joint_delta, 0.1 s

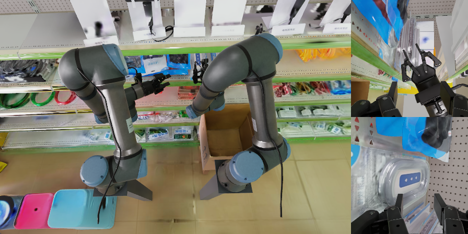R joints -63 -130 -127 48 73 -82, 658 -200 84, 88 13 -46, 46 6 89, 42. L joints -80 -137 -131 64 22 -69, 517 10 129, 51 -85 -15, 7 -13 99, 58. Camera -154 -33 953, 46 1 -89, -2 -100 -2

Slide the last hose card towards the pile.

R498496509494502498501 L500500500500500500499
